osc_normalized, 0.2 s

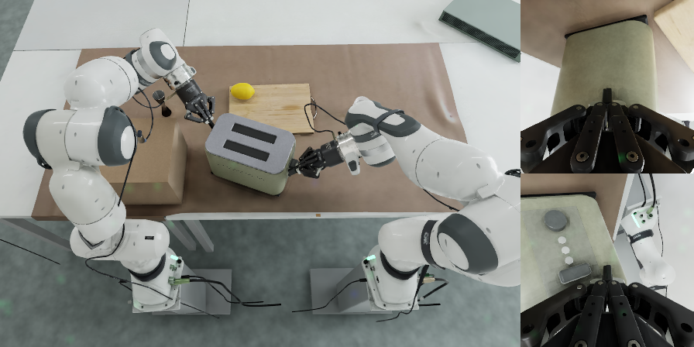R 244 -69 143, -19 87 -46, -94 -2 35, 0. L 421 199 145, -54 -50 -68, 73 -68 -8, 1. Camera -239 15 1131, 43 2 -90, 0 -100 -2

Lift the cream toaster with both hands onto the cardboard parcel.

[0.045, 0.041, 0.061, -0.014, -0.064, -0.026, 1.00, -0.055, -0.067, 0.021, -0.033, 0.023, -0.019, 1.00]
